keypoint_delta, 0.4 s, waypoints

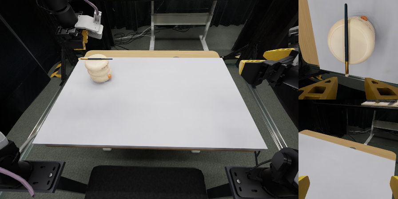R 302 241 327, -42 21 88, 90 1 43, 94. L -250 271 477, 4 97 25, -2 25 -97, 29. Camera 463, -1 79 61, 100 1 0

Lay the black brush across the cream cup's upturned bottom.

R500500500496500498504500502 L499496499502500497502497506
